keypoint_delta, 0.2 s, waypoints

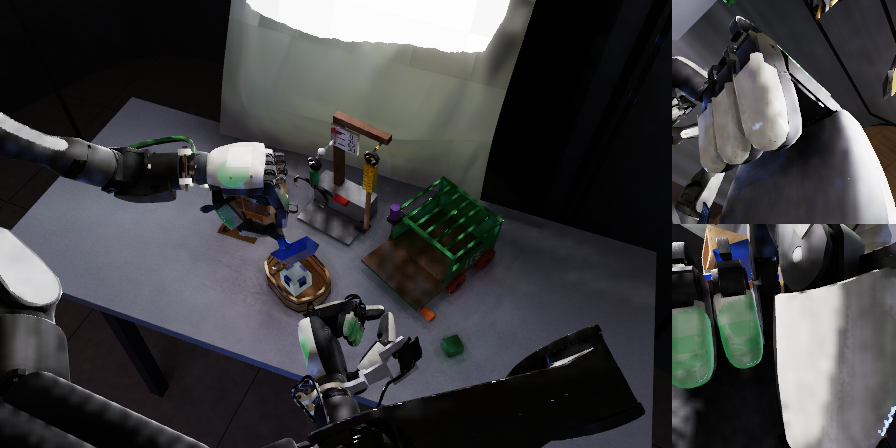R 68 744 433, 72 31 62, 65 0 -76, 0, tips 31 84 72, 35 62 76, 26 77 6, 42 73 -5, 58 70 -17. L -104 717 578, 45 71 -55, 89 -40 21, 14, tips 19 -89 70, 21 -52 84, 10 -74 11, 26 -74 1, 43 -74 -10. Camera 880, 0 77 63, 100 0 0

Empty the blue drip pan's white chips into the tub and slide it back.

R501503498499500501499500501t500500500 L515486459474538536498525545t500500500
